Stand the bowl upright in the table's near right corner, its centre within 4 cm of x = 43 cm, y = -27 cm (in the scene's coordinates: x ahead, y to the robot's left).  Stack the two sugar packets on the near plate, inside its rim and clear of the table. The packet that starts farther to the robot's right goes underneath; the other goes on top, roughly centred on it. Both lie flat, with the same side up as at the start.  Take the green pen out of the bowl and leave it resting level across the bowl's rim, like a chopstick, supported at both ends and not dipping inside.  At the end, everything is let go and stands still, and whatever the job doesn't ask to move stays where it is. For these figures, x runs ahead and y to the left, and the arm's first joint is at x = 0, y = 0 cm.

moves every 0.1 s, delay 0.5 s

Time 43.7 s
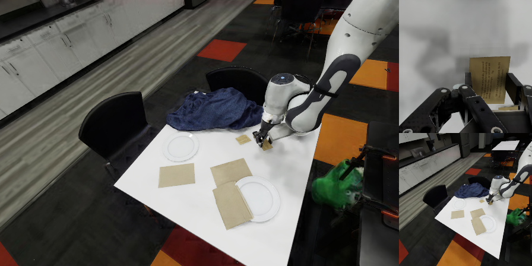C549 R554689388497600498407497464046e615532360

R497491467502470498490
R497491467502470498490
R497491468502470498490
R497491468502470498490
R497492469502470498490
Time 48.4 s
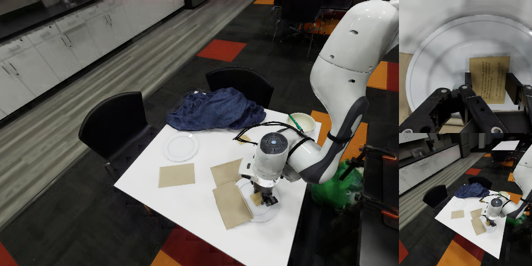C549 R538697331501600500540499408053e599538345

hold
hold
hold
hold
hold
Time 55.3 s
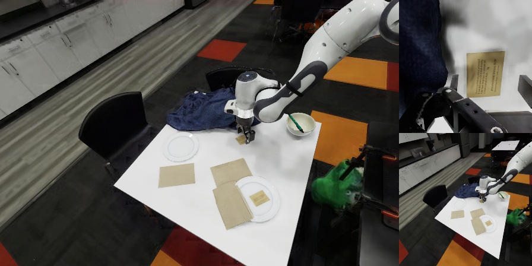C549 R532696406500600498538498407075e616556372

R498507504
R498507504
R498508504
R499509505
R499510505
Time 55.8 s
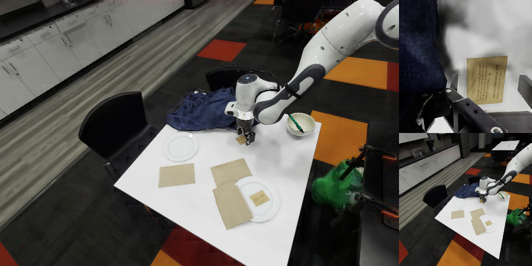C549 R533699406501600498538497407075e616559372

R499510506
R499511506503499500500
R500512506503499500500
R500513506
R500513506
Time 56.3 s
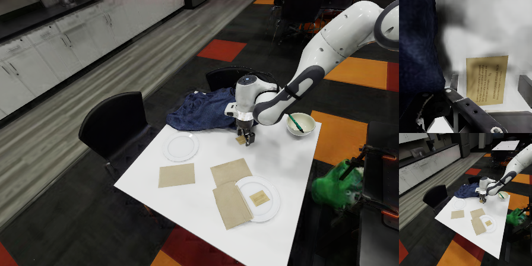C549 R533700406501600497538497407075e615559372

R500500500500500500500
hold
hold
hold
hold
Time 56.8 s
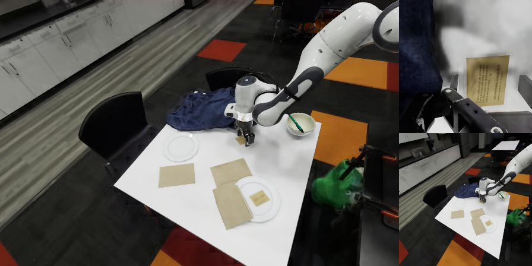C549 R532700406501600498538498407075e615560372

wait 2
R501500501501500500491
R501500501501500500491
R501500500501500500487
R502502497500500499495
R503502497500500499489
R503503496500499499494
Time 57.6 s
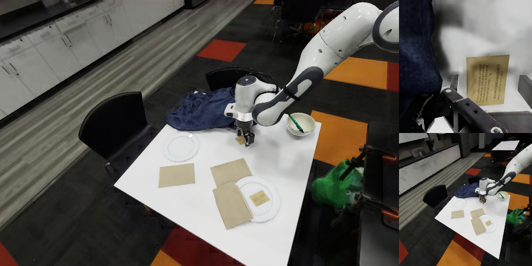C549 R532700406501600497538497407073e615560372

R503502496500499499460
R504503495500500499460
R504503494500500499460
R505504493499500499460
R505504493499500499460
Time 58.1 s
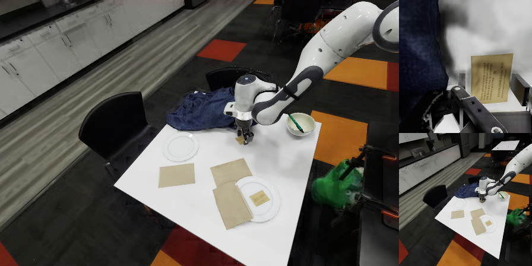C549 R531699407500600498538498407055e615560372

R505504493499500499460
R505504493
R505504493
R505504493
R505504493
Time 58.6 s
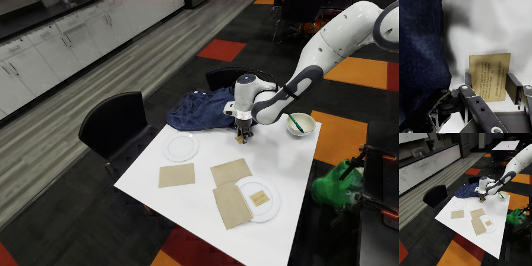C549 R531699408500600498538498407046e615560372

R505497493
R504489493
R505475482
R506461472500499499490
R506461461
R507465454
R508474449
R508481460
R509486461
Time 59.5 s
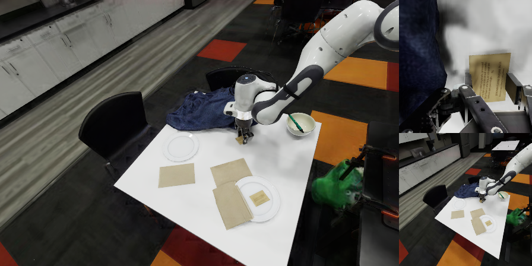C549 R531697405500600497539497408046e615557371

R509488462503501501490
R509488459504501501490
R507488467504501501490
R506487466504501502490
R506487465504500502490
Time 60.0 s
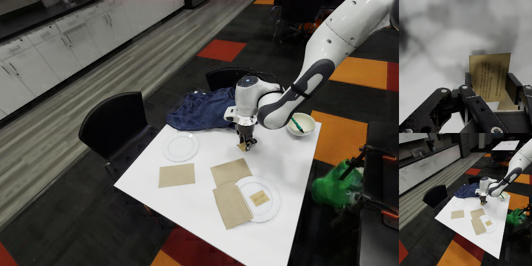C549 R532691388502600495540495408046e613547367

R506488460504500502490
R506488468504500502490
R505488466504501502490
R505487464504501502490
R505488459504501502490
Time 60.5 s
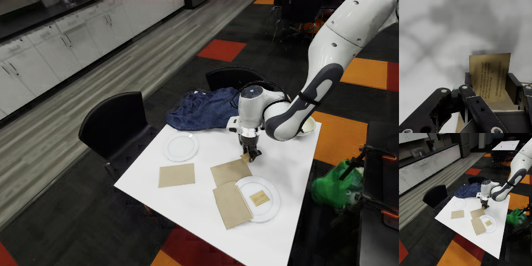C549 R534691372503600495540494408046e611542362

R504488467504500502490
R504488465504500503490
R504488464504500503490
R505488459503500503490
R505488466503501503490
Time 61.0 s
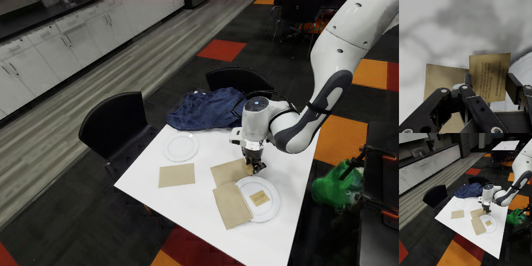C549 R535691357503600496540495409046e607538357

R504492469503501503490
R503495474503501503490
R503498476502500503490
R502499478502500503490
R501498483501500503490
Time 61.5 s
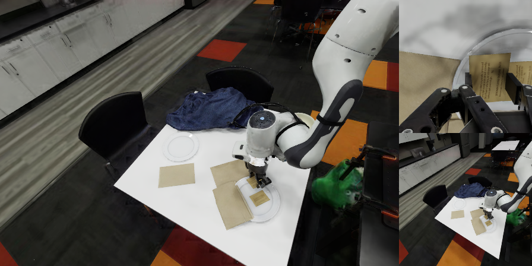C549 R536690342504600497541496409046e603535350

R500500489501501503490
R500502494501501503490
R499504496501501504490
R499506495500501504490
R498507494500501503490
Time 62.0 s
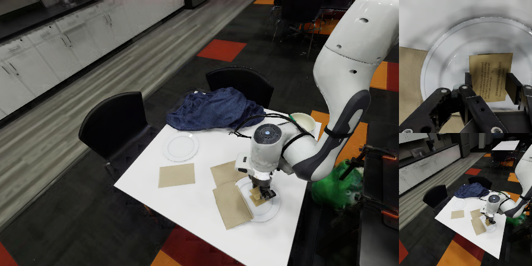C549 R537692333504600499542497409046e600534344

R498507494500501503490
R496507495500501503490
R494505496500500504490
R493503497500500504490
R492501498500501504490
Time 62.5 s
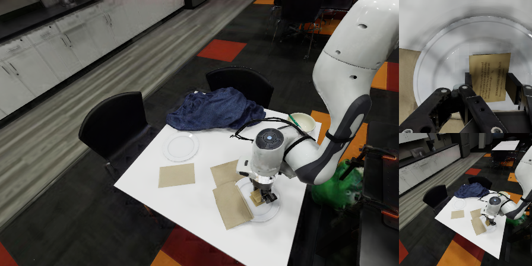C549 R538694332504600500541498409046e599535343

R492500498500501504490
R492499498500501503490
R493500497500501503490
R494500498
R496500498
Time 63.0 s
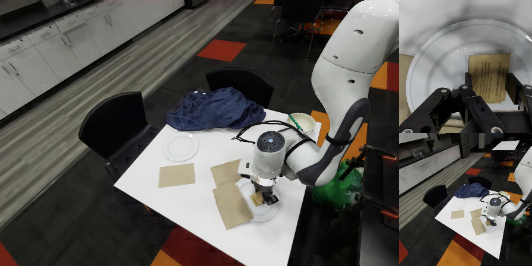C549 R539696331504600499541498409046e598536342

R498500499
hold
hold
hold
R500500499500500500524
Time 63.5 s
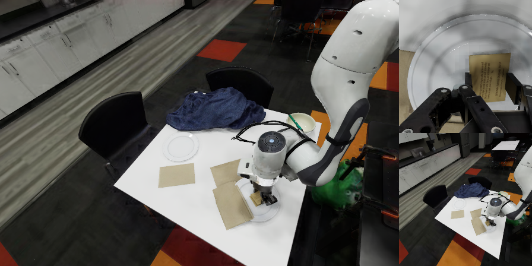C549 R538696331502600500541499409046e598537342

R500500499500500500524
R500500499500500500524
R500500499500500500517
R500500499500500500507
hold
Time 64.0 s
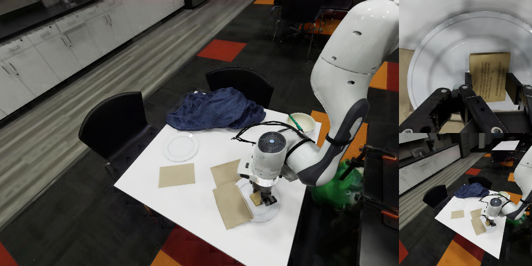C549 R537696331501600500540499409046e598537342

hold
hold
hold
hold
hold
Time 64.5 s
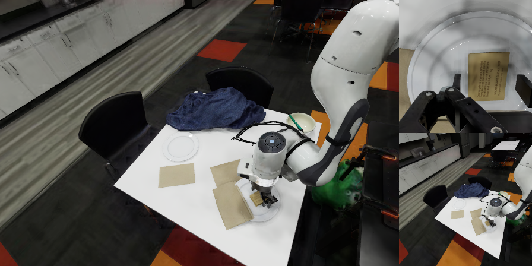C549 R537696330501600499540499409069e598536343

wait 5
R500493501
R500486501
R500471501500500500506
R501457502500500500506
R505438504500500499514
R511425506501500497508
R516428506501499496511
R519436506501498496500
R522458504501498496500
R522476503500498496500
R521489502500499495500
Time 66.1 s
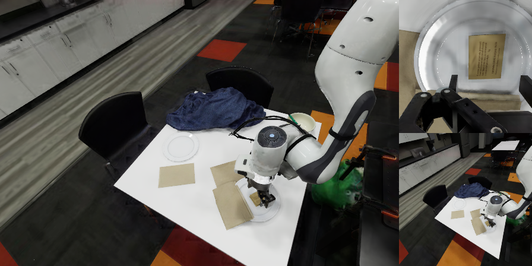C549 R532684329498600498540499408085e602530342

R519494501499499495500
R516494502500499496500
R514494502500499496500
R511493503500499497500
R508494502
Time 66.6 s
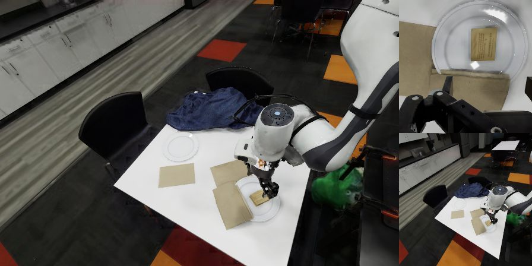C549 R533670330497600500540501408088e610519341

R504495501
R502498500
hold
hold
R498502500
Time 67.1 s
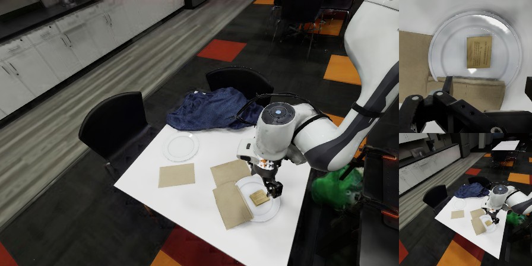C549 R536669331501600499540499408088e611518341

R498502500
R498502500
R498502500
R498502500
R498502500
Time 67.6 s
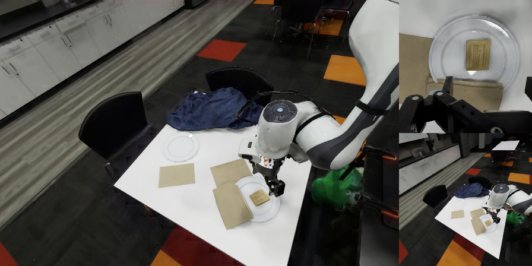C549 R537668331501600500541499409088e612516341

R498502500
R498502500
R498502500
R498502500
R498502500
R498502500
R498501500
R498501500
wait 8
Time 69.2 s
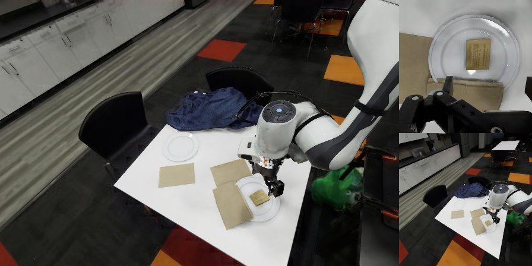C549 R537668331501600499540499409088e612517341

hold
hold
hold
hold
hold
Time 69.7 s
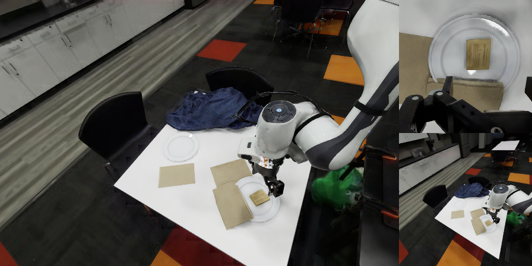C549 R537668331501600499540499409088e612517341

hold
hold
hold
hold
hold
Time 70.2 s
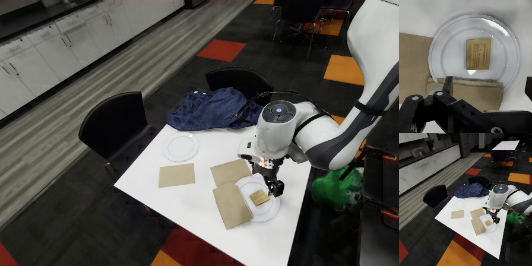C549 R537668331501600499540499409088e612517341

done
